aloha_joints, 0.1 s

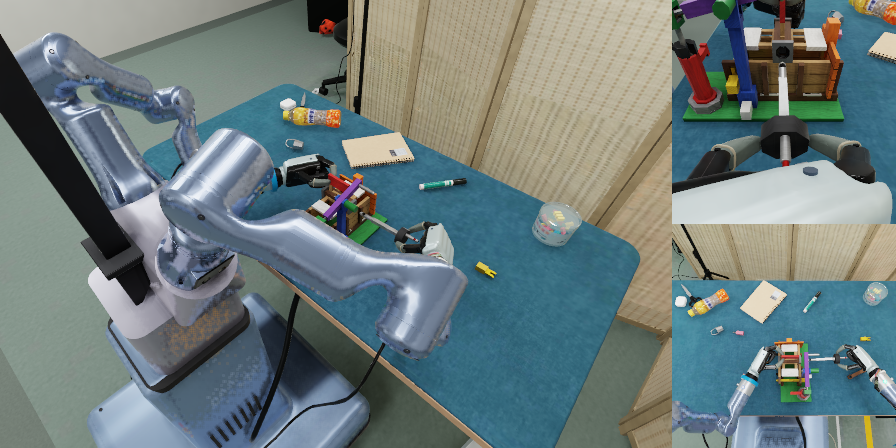R joints 20 -84 23 -64 -113 43 66, 405 -237 101, -3 90 -44, 100 3 1, 40, tips -6 67 134, -4 128 142, -12 86 85, -30 85 81, -49 91 78. L joints -57 -116 7 -68 54 83 -48, 395 -13 146, 7 -100 0, 100 7 1, 6, tips -8 79 131, -6 112 138, 5 86 86, 23 87 81, 41 93 79. Camera -130 -521 780, 49 47 -73, 68 -73 0
[-0.990, -2.021, 0.127, -1.179, 0.934, 1.444, -0.838, 0.06, -0.008, 0.079, 0.131, -0.006, 0.112, 0.138, 0.005, 0.086, 0.086, 0.023, 0.087, 0.081, 0.041, 0.093, 0.079, 0.350, -1.466, 0.407, -1.116, -1.964, 0.754, 1.145, 0.40, -0.006, 0.067, 0.134, -0.004, 0.128, 0.142, -0.012, 0.086, 0.085, -0.030, 0.085, 0.081, -0.049, 0.091, 0.078]

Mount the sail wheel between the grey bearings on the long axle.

[-0.990, -2.021, 0.127, -1.179, 0.934, 1.444, -0.838, 0.00, -0.008, 0.079, 0.131, -0.006, 0.111, 0.137, 0.005, 0.086, 0.086, 0.023, 0.087, 0.081, 0.041, 0.093, 0.079, 0.342, -1.474, 0.423, -1.149, -1.944, 0.729, 1.107, 0.00, -0.006, 0.067, 0.134, -0.004, 0.128, 0.142, -0.012, 0.086, 0.085, -0.030, 0.085, 0.081, -0.049, 0.091, 0.078]
